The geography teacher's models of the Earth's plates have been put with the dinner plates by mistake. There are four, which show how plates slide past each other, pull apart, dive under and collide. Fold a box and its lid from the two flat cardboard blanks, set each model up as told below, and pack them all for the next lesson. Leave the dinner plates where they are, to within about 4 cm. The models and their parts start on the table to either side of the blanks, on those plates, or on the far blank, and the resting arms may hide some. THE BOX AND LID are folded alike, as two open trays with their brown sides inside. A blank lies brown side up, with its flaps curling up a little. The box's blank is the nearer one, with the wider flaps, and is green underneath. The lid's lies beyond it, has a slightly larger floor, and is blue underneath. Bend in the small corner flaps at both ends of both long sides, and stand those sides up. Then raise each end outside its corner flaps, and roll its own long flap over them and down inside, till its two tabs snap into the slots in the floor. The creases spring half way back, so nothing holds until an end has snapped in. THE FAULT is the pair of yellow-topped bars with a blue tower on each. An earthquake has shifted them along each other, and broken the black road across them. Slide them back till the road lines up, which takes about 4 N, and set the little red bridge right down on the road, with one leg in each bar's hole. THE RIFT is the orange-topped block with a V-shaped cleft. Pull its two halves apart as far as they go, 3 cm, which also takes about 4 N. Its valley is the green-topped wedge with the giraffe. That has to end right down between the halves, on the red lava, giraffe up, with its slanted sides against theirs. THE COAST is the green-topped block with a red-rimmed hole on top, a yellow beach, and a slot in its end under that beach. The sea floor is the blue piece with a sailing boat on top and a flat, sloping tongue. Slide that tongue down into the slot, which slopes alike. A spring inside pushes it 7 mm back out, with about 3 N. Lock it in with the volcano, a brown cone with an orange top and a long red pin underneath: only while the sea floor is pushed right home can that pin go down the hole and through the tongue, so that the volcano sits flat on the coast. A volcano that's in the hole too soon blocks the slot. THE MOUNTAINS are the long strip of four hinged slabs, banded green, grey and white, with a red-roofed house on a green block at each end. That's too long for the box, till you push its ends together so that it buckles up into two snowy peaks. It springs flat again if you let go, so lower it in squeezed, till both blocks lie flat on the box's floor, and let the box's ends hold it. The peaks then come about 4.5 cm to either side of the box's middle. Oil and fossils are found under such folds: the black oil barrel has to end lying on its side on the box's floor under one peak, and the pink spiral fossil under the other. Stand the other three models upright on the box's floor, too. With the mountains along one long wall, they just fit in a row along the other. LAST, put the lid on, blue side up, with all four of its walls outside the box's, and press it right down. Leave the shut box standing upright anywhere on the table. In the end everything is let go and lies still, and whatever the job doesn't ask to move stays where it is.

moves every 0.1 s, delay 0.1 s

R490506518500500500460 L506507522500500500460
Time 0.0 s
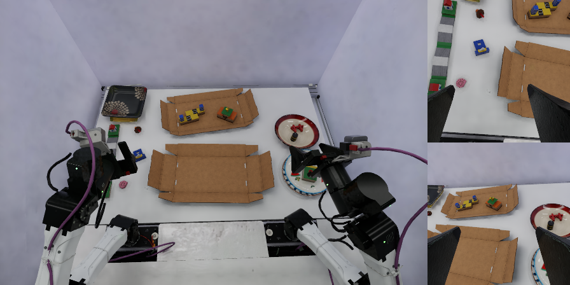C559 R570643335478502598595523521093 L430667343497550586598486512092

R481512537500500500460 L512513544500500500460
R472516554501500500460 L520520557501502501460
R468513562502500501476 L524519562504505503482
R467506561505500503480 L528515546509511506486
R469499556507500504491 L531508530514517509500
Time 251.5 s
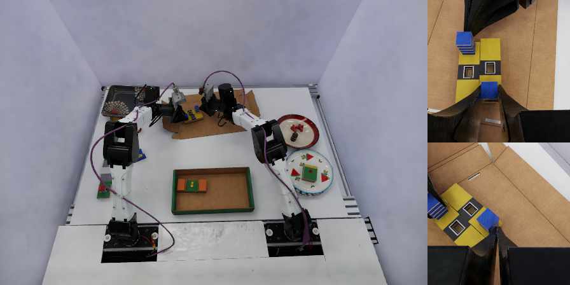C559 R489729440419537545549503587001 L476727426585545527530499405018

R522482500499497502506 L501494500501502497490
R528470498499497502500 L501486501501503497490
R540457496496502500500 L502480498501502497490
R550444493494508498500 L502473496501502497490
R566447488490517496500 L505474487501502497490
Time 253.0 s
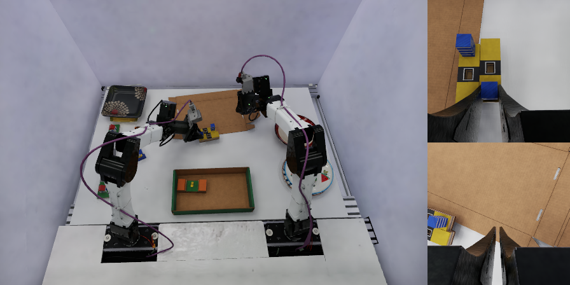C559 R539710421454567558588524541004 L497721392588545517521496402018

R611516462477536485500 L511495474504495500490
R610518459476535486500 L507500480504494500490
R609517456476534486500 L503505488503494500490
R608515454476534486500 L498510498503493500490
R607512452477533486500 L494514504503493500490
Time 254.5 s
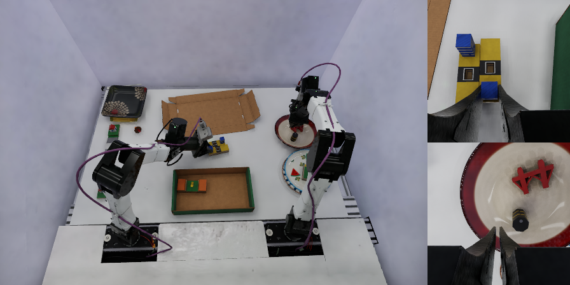C559 R592714402501592538596510473004 L506724379588543519521500402018

R526506482492506494500 L488516507499496502490
R527505482493506494500 L488516507499496502490
R526505483493506494500 L488516507499496502490
R526505483493506494500 L488515507498496502490
R526505483493506494500 L491509505499497501490
R527505483493506494500 L493502506
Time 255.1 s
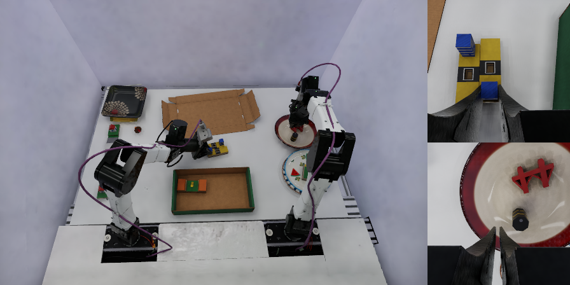C559 R592714402501592538596510473004 L505728380588544520522499403018

R527505483493506494500 L495501504
R524505484493506494500 L496501503
R523504486494505494500 L496501503
R523504486494505495500 L496500503
R523504487495505495500 L496500503
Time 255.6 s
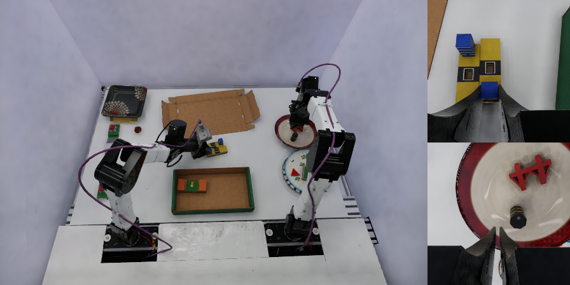C559 R592714401503593536596508472004 L505728380588544520523499403018

R523504487495505495500 L496500503
R522504488495505495500 L496501503
R523504488495505495500 L496501503
R523504488495505495500 L497500503
R523504488495505495500 L497500503
R522504488495505495500 L497500502
R522504488495505495500 L497501502
R520504489496504496500 L497500502
R517503490496503497500 L497500502
R515503491496503497500 L497501502
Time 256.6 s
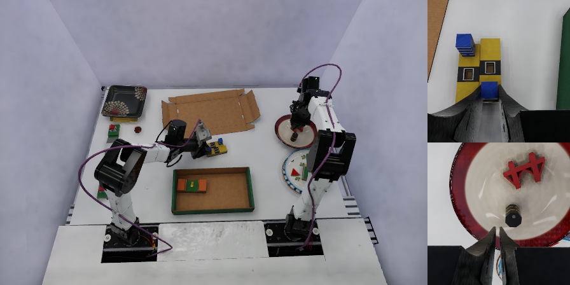C559 R594714400505593535595506471004 L504728380587544520523499403018

R515503491496503497500 L497500502
R515503491497503497500 L497500502
R515503492497503497500 L497500502
R515503492497503497500 L497501502
R515503492497503497540 L497501502500499500517
R515503492497503497540 L498500502500499500517
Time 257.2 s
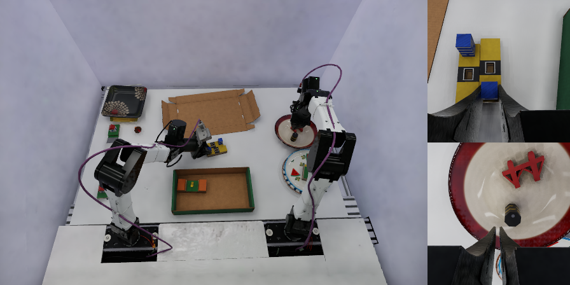C559 R594714400505594535595506471015 L504728380587544521523500403018

R515503492497503497533 L498500501500499500515
R513503492497502497506 L498502500
R508503493497501498500 L497502500
R503503495 L497503499
R500502496 L497503499
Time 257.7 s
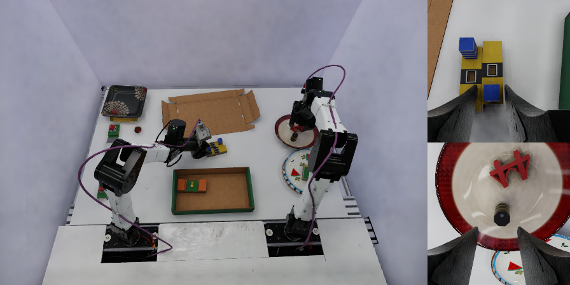C559 R597714398508594533594504467047 L504727381588543522523501403034

R499502497 L497503499
R499502497 L497504499
R499502498 L497503499
R499502498 L493497498
R499502498 L490491497
R499502498 L487481496
R499502498 L487471493
R499502498 L489458492
